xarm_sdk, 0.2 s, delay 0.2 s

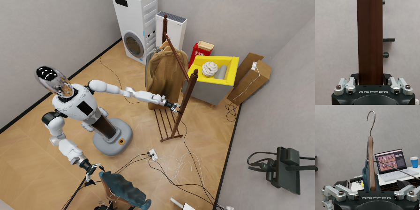R 530 -327 1031, 100 -1 -1, -1 -98 -20, 101. L 792 520 1029, 100 6 -1, 6 -100 0, 49. Camera 877 -83 2074, -27 43 -86, 84 54 0
right.set_servo_cartesian([529.7, -326.7, 1031.0, -91.9, -78.5, -88.6])
right.set_gripper_position(850)
left.set_servo_cartesian([791.9, 519.7, 1029.5, -151.1, -89.6, -25.3])
left.set_gripper_position(412)

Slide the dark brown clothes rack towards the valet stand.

right.set_servo_cartesian([529.8, -326.5, 1030.8, -92.1, -78.5, -88.4])
left.set_servo_cartesian([781.0, 461.4, 1036.5, -98.2, -89.6, -79.1])
left.set_gripper_position(65)
